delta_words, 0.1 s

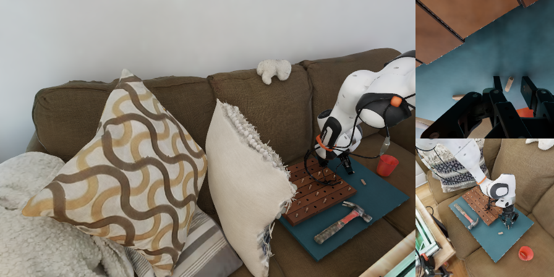R 705 819 883, 56 82 -8, 15 0 99, 30. Camera 880, 3 60 80, 100 -5 0

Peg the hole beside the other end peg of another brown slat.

R right 0 tipaway 0 close 1
